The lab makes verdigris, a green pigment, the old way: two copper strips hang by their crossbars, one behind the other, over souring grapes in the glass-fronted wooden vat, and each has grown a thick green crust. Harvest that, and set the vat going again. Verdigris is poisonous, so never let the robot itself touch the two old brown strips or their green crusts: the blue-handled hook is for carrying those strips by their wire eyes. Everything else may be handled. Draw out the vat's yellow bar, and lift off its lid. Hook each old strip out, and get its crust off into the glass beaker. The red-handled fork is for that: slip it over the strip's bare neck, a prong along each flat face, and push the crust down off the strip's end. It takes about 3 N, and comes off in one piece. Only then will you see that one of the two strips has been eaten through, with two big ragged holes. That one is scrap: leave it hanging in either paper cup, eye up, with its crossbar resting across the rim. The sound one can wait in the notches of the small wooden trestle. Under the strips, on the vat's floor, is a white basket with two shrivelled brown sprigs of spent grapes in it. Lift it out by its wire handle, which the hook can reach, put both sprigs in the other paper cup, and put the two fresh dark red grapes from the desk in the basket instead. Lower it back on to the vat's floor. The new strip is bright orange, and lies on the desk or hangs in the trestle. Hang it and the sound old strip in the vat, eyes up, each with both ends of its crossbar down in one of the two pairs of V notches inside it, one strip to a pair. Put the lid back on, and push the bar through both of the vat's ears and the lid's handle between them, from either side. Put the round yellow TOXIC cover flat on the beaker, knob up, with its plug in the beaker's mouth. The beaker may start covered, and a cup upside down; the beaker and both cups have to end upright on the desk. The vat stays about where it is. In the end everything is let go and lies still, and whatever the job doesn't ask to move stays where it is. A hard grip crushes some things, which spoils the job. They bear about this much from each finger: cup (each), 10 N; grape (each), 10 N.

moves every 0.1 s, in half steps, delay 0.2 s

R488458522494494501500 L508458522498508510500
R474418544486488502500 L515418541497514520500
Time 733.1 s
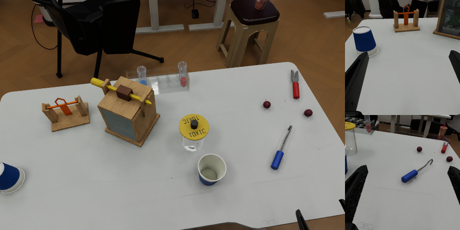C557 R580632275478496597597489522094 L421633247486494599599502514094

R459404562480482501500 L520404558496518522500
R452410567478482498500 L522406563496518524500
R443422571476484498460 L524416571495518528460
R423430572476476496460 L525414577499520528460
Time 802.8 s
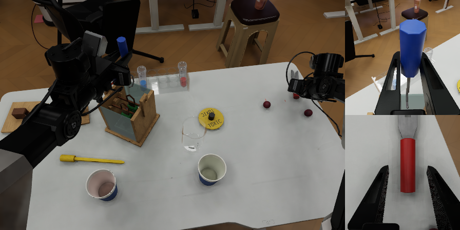C557 R614667385515575564597500477044 L470606359541513590591500458020

R506524523500498500460 L502534500
R503516507500500502460 L502518500
R500504500500500502470 L502506500
R500500498500500500482
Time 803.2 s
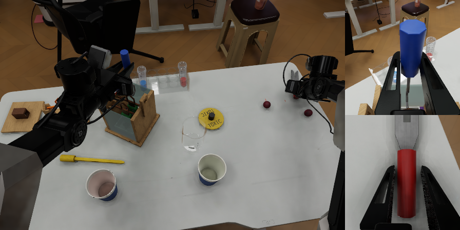C557 R615671389514575565598500478020 L470611359541514590591500459020

R500498500500500500482
R500498500500500500482
L490502478
L481502456
R498470498500498500490 L486490465
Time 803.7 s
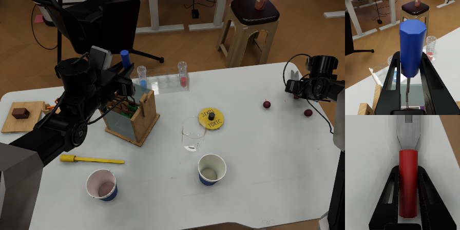C557 R615671389514575565598500478020 L469611358541513590591501458020

R496440497 L494478487
R498432498502496500490 L500480500
R483424491506488499490 L500476500
R470432475504480499490 L500470500
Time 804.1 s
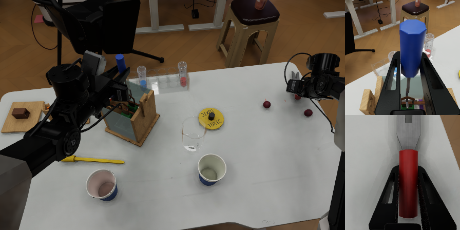C557 R615665387513577563598500480020 L468609354541513590591501459020

R463436465504476501490 L500464500
R458448458504478501490 L500448498
R455456452502480500490 L499432496505500497490
R450458449502480500490 L499418496509500497490
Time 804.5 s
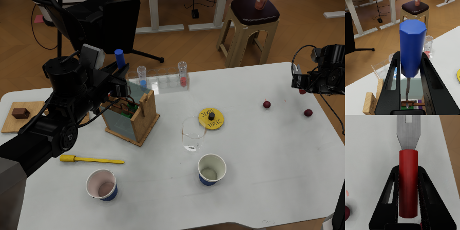C557 R608654379503576565600500495020 L468603354541515590591500459020

R465470470502488500490 L499442496507500497490
R465472470504488499490 L498446498
R456474458502482498490 L496444497502500498490
R446470446502480500490 L496426497505500497490
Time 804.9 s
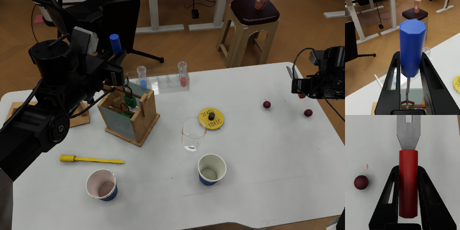C557 R601649372496576565600500505020 L468593353541513590591501459020

R465476468504488501490 L498446498
R465478468504488501490 L495450491505504497490
R455480456502484500490 L491448482500506498490
R445476444502480500490 L487436480503506496490
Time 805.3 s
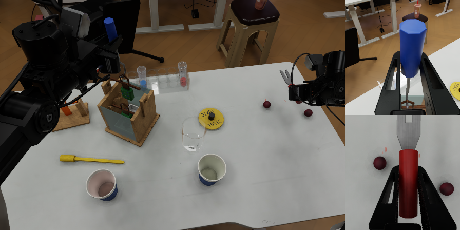C557 R594646363490576565599501515020 L467582352542511590590500457020

R463478467502488500490 L492446485505504497490
R467482468502488500490 L487458469503508496490
R458484458502484498490 L482462450498516498490
R446482446504482501490 L472452440498518498490
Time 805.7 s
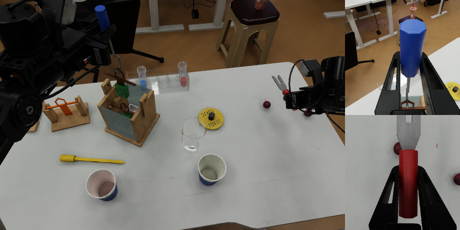C557 R587644355484576563597501525020 L466575347548510587587499452020

R459484465504486501490 L477456456503512496490
R462486463502486500490 L492462452503514496490
R453488453502482500490 L506470440498522498490
R443484442502480500490 L508468430496524497490
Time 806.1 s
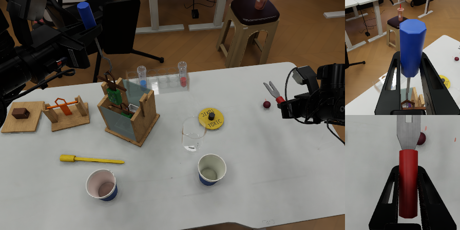C557 R580642348478576562595501532020 L463567339557509582582498443020

R462488463502488500490 L501472456500514498490
R463492465504486501490 L525490470502510500490
R454494458504482501490 L553510473498512500490
R444492446502478500490 L572518468496516499490
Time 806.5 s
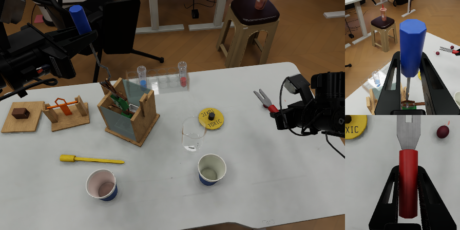C557 R571641338471576559590501543020 L466564329567509574574496433020

R462492463502486500490 L549508476500510500490
R463494465502486500490 L549514486
R455498456502482500490 L558522494500502500490
R444498448504478501490 L575532490498506502490
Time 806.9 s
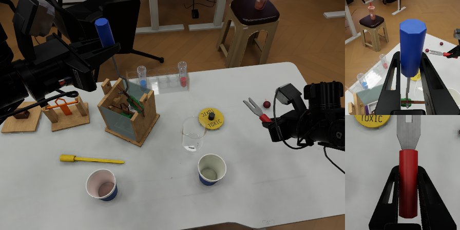C557 R565641331466576556586501551020 L475566326570510571571497430020

R460498463502484500490 L553524497
R460500463502482500490 L553526501
R452504457502480500490 L558530506500498500490
R446504450504476501490 L570536504500498502490
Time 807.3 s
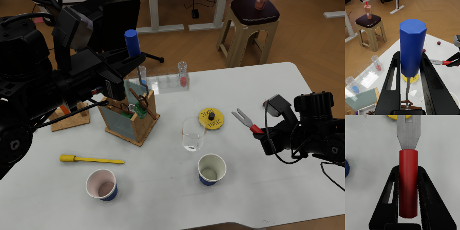C557 R555642322459576551578501562020 L488572326570511570571497429020

R462504463502482500490 L555530501
R461506465502482502490 L552528505498498502490
R452510459502478502490 L557534512498492502490
R447512454502476500490 L567534509500494500490
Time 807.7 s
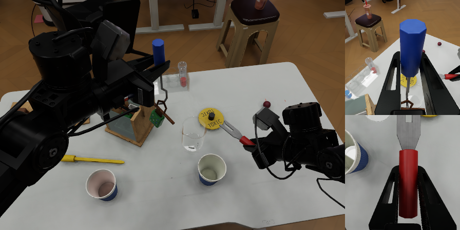C557 R548644315454576546571501570020 L497578327568513572573498432020

R461510465502482500490 L554526505
R481504482502490500490 L542522505500498502490
R493498495 L535518508502494502490
R496494501 L535514506
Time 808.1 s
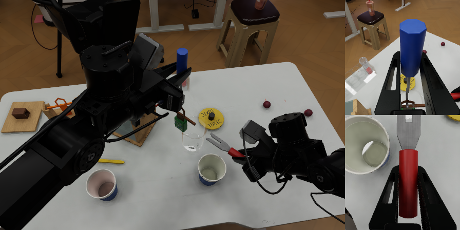C557 R542647308449576540563501578020 L508585329564514575576499435020

R496494501 L532512503500498500490
R496494501 L524508504
R496494501 L520504501500498498490
R498496500 L516504501
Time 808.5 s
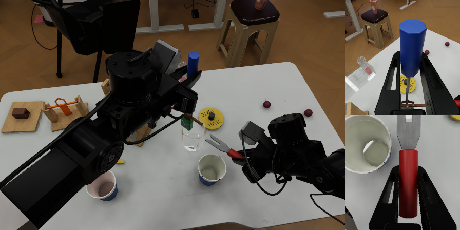C557 R541647308449576540562501578020 L512588330563515577577500437020

L516502503502498498490
L516502503
L516502501500498500490
L512500500
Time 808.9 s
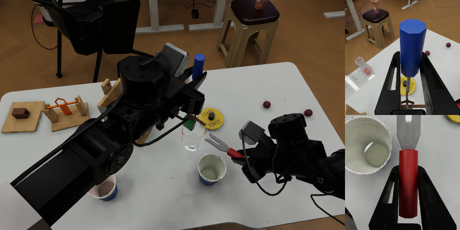C557 R541646308449576540562500578020 L515590331561514578579501438020

L506496499
L502496498
hold
hold
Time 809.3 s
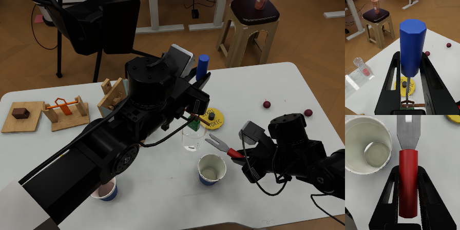C557 R541646308449576540562500578020 L516590331561515578579501439020

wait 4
R498496500 L500514500
R494492499 L500528500501500496490
R496492501 L500544500
R498496502 L500556500
L498556500
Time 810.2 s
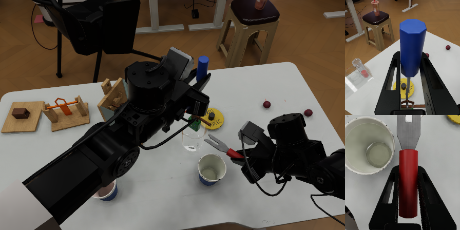C557 R540645308448576540561500579020 L516593331561512578579500439020

L498554500
L498532500
L498514500
R483500515
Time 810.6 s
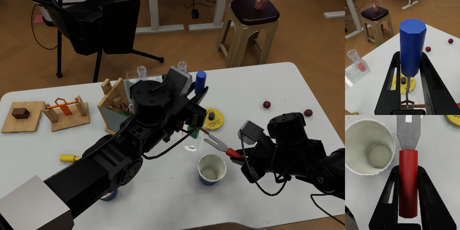C557 R540645308448575540561500579020 L516603331561514578579500439020

R465500528
R453502537
R451504538
R451502538
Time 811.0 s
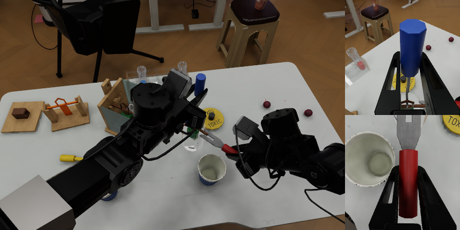C557 R535645312448575540562500579020 L516603331561513578579500439020

R451500538
R470502523
R488502508
hold
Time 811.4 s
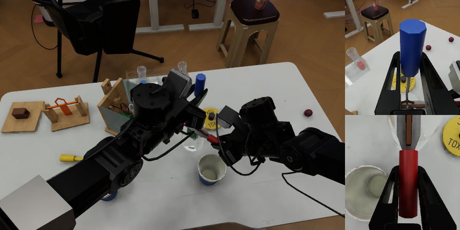C557 R527645318448575540561501579020 L516603331561513578579500439020

hold
L502484500
L500468500
L500454500
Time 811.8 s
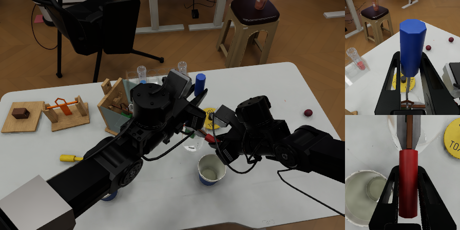C557 R527645318448576540561501579020 L516603331561514578579500439020

L500450500
L500452500
L502460500
L502472500
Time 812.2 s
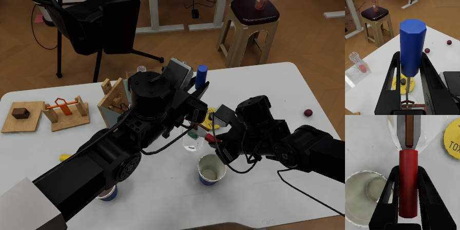C557 R527645318448575540561500579020 L516594331561514578579499439020

L502488502
L502494502
L502494502
L500492502
